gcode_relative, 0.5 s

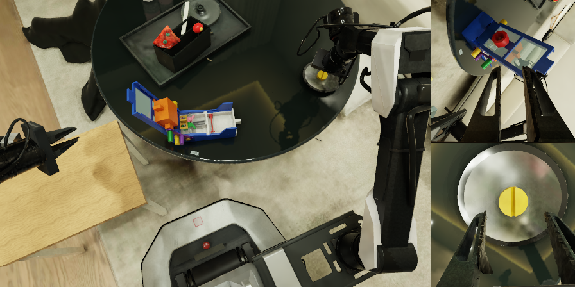R 470 -537 62, 24 -27 -93, -74 -67 0, 50. L 475 171 207, 37 -74 -56, 60 -26 75, 21. Camera 157 -33 742, 31 -13 -94, -39 -92 0

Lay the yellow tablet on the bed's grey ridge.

T1 G91 G1 X4.1 Y-1.2 Z-15.5 A0.1 B0.5 C1.3 S50.2
T2 G91 G1 X0.0 Y0.0 Z0.0 A0.0 B0.0 C0.0 S20.0
